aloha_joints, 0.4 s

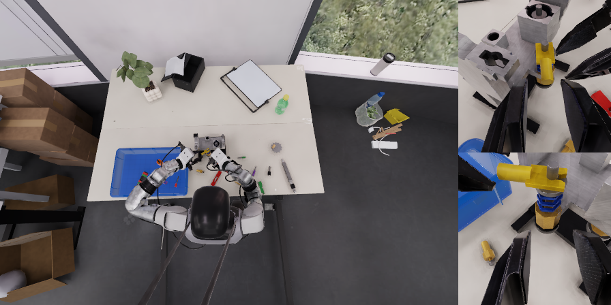R joints -41 -10 14 -35 40 91 -4, 295 31 105, 55 62 -56, 75 -66 1, 34. L joints -28 74 -17 -30 -67 36 -16, 289 93 140, 52 -68 -52, -80 -59 -4, 27. Camera 19 -43 1053, 30 0 -95, 3 -100 1
[-0.493, 1.300, -0.290, -0.526, -1.171, 0.623, -0.277, 0.32, -0.708, -0.178, 0.243, -0.608, 0.702, 1.580, -0.077, 0.40]

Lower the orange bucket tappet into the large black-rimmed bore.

[-0.294, 1.442, -0.105, -0.565, -1.250, 0.535, -0.348, 0.32, -0.708, -0.204, 0.198, -0.634, 0.837, 1.607, -0.150, 0.72]
